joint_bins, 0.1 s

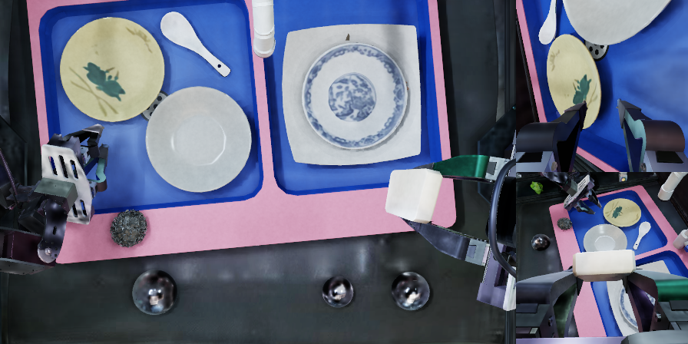R joints 24 -36 19 -32 66 41, -29 -156 361, 18 74 -64, 97 -24 0, 36. L joints -29 -3 55 -132 -66 -53, 42 236 59, 69 -15 -71, -71 7 -70, 31. Camera -2 0 859, -1 -1 -100, 0 -100 1

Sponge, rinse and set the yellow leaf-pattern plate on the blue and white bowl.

128 128 128 128 128 128 0 132 131 131 133 134 125 131
